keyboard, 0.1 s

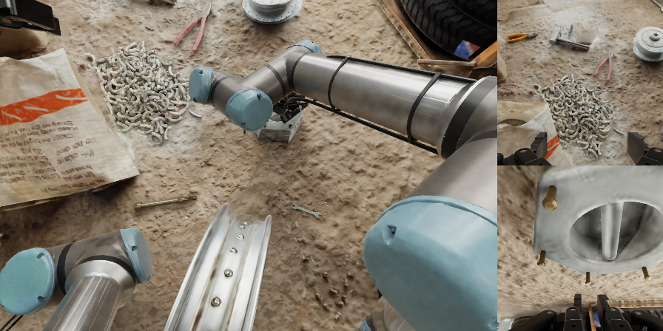R 146 644 380, 80 56 21, -25 -1 97, 21. L -335 320 315, 1 86 51, 100 -1 -1, 87. Camera 770, 0 96 29, 100 0 0

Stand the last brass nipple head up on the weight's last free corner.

R> d9 r22 w5 e1 x1
